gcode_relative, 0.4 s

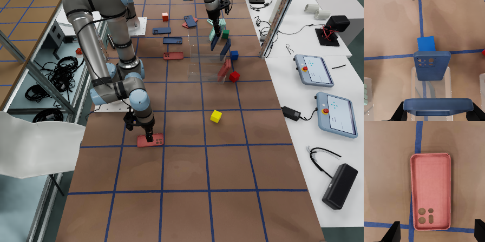R 257 -686 95, 0 1 -100, -11 99 1, 88. L 665 -19 217, 34 -3 -94, -6 -100 1, 73. Camera 431 -1136 1006, -1 50 -87, 100 -1 -1

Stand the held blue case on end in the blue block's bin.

T1 G91 G1 X-25.6 Y-4.0 Z-52.4 A0.0 B0.0 C0.0 S88.2
T2 G91 G1 X41.6 Y-2.8 Z-51.7 A0.0 B-0.5 C0.5 S50.3
